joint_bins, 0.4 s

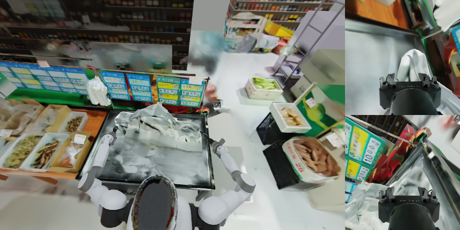R joints -17 42 -46 55 125 -15 -20, 719 -301 114, 80 49 -35, -3 -55 -83, 69. L joints 39 -40 -5 -58 -124 6 -28, 705 577 100, 76 20 -62, 65 -29 71, 71. Camera -54 -49 1323, 63 4 -77, 7 -100 1

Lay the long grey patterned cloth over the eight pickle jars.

128 115 128 143 129 127 130 191 139 144 123 114 120 143 132 180
